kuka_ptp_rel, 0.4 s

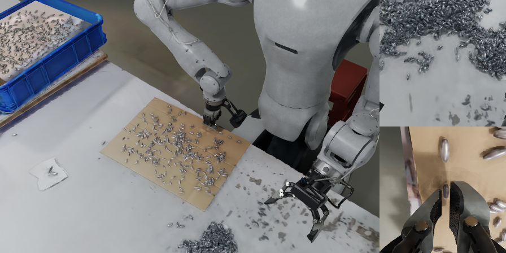R joints -18 -37 -39 -124 -56 0 59, 142 -202 14, -1 0 -100, 99 11 -1, 7. L joints 89 -85 -93 -125 79 -7 -64, 458 244 246, 79 -11 -60, -15 -99 -1, 121. Camera 937 313 1069, -52 -41 -75, -63 78 1

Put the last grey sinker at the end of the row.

R: PTP_REL {A1 -0.09, A2 0.20, A3 -0.17, A4 -0.17, A5 -0.51, A6 0.26, A7 -0.07}
R: GRIP(20.1)
